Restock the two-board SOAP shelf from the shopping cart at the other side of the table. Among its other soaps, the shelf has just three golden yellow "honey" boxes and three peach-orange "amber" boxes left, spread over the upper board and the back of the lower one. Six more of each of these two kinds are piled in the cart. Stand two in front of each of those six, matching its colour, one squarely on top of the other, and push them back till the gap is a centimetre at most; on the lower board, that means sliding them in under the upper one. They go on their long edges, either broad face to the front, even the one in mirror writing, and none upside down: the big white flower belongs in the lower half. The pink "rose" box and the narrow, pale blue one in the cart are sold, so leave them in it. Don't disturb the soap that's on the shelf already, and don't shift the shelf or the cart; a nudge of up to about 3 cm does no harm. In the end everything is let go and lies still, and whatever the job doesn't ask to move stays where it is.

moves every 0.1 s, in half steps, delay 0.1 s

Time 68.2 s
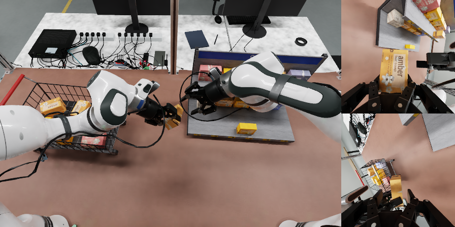C558 R515663360429571500564564458068e623586262 L504674349570571499571430502063e386586267

R504494497
R504494497
R504494497
R504494497
R504494497
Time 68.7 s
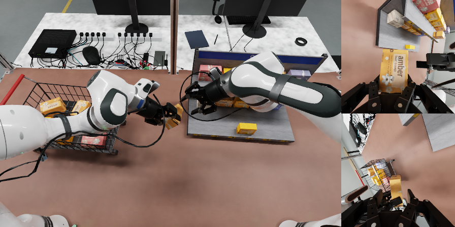C558 R515663361430571500564564458068e623586262 L504674349570571499571430503063e386586267

R504494497
R504494497
R495502497
R485510495
R471524495500500498500
R459538497
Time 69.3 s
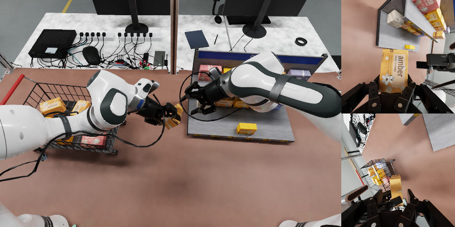C558 R514663360429571501564564458068e623586262 L504674349570571499571430503063e386586267

R454550502
R450556505
R451554509
R453548511
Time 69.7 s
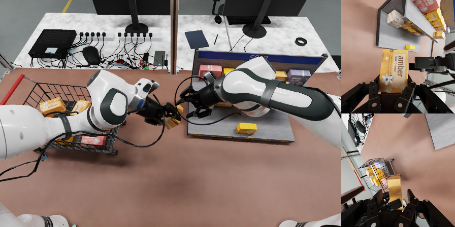C558 R510668359430572501565564458068e621587264 L504674349570571499571430503063e386586267

R457536512
R462526513
R466518514500498500460
R470514514500498500460
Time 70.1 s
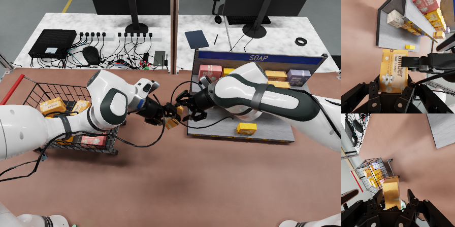C558 R506673358431572501565563458067e619588267 L504674349570571499571430503063e386586267

R476508514500498500460
R480506514500498500460
R484512511498500500465
R484512511498500500465
